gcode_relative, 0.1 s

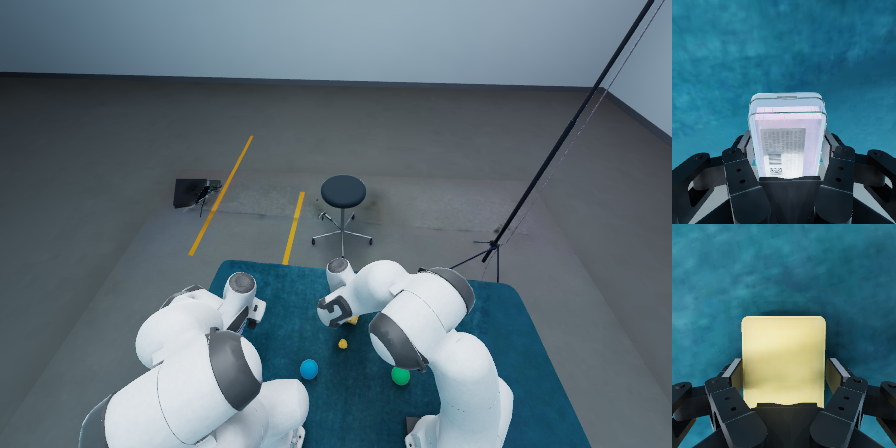R 405 35 24, -2 -13 -99, -95 30 -2, 72. L 288 444 135, 3 35 -94, -100 8 0, 54. Camera -103 57 1121, 67 3 -74, 6 -100 0

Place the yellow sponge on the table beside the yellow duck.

T1 G91 G1 X-0.1 Y-0.1 Z3.1 A0.0 B0.0 C0.0 S31.0
T2 G91 G1 X0.2 Y0.1 Z0.3 A0.0 B0.0 C0.0 S14.3
